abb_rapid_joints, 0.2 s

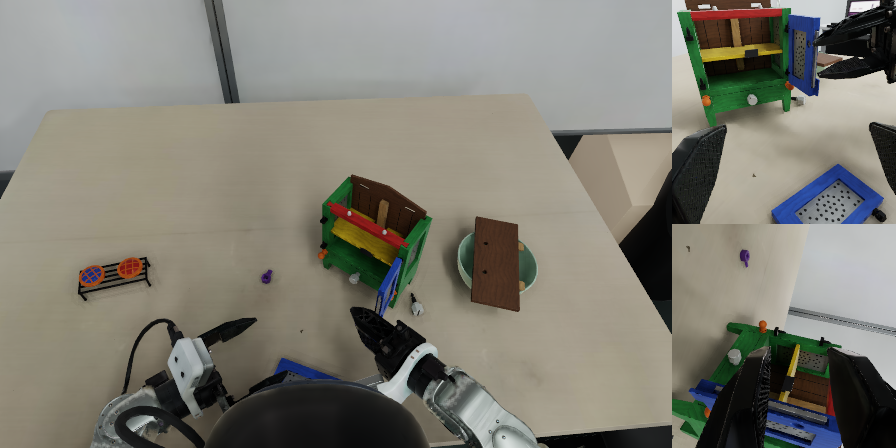R joints -13 -49 25 -38 -50 4 24, 290 -49 130, 74 63 -25, 13 23 96, 31. L joints 3 33 5 -24 -32 11 -47, 252 77 125, 53 -84 0, -84 -53 0, 81. Camera 19 2 671, 63 -3 -78, -2 -100 2
T_ROB_R: MoveAbsJ [-13.0,-49.3,25.3,-37.7,-50.4,4.0,24.0], vmax, fine, tool0;
T_ROB_R: g_MoveTo 31.1;
T_ROB_L: MoveAbsJ [3.2,33.4,4.6,-24.5,-32.1,10.7,-47.4], vmax, fine, tool0;
T_ROB_L: g_MoveTo 81.2;

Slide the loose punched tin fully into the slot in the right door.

T_ROB_R: MoveAbsJ [-11.5,-49.9,24.9,-35.2,-51.2,3.6,20.8], vmax, fine, tool0;
T_ROB_R: g_MoveTo 30.4;
T_ROB_L: g_MoveTo 82.0;
